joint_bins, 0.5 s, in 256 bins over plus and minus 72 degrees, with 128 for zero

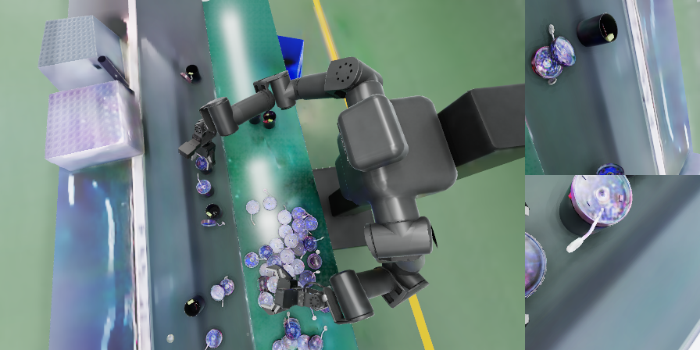R joints -41 -28 35 -89 2 67 52, 562 -173 80, 32 38 -87, 77 -64 0, 77. L joints 26 19 31 -152 15 68 -30, 358 331 172, 80 -21 -57, -26 -96 -2, 107. Camera 339 204 1071, -3 -28 -96, -99 12 0

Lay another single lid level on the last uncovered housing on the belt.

142 121 123 97 126 141 127 183 128 128 128 128 128 128 128 255
